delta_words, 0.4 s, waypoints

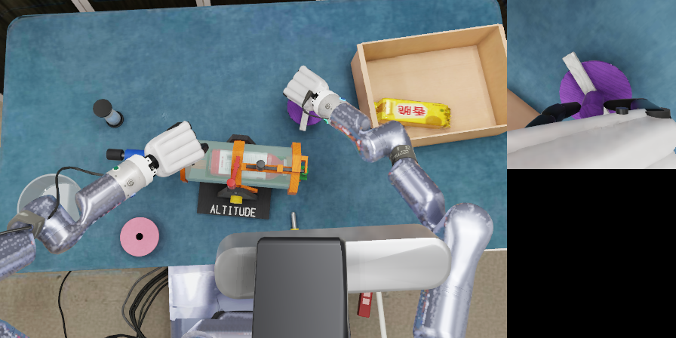R 133 1038 344, 12 98 -13, -75 17 64, 26, tips -31 82 145, -33 121 145, -39 82 102, -49 85 83, -67 89 77. L -151 904 190, -1 100 0, 91 1 42, 41, tips 39 75 144, 44 129 140, 48 81 97, 58 84 76, 74 85 68. Camera 1124, 0 99 17, 100 0 0

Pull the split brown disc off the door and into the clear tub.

R left 30 up 92 near 20 tipnear 13 cw 3 tipleft 12 close 26t500500500i500499500m500500500 L right 2 up 30 away 2 tipright 3 open 11t500499500i500501500l500500500
